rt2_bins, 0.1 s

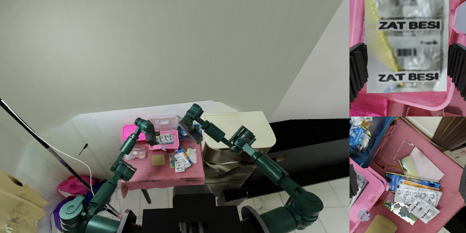R 509 -74 228, 27 -16 -95, -78 -62 -11, 80. L 591 174 94, 19 -25 -95, -97 -20 -14, 62. Camera -126 46 1221, 63 -1 -77, -4 -100 -2

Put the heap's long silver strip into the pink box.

0 128 128 128 128 128 128 0 133 131 128 123 127 121 69
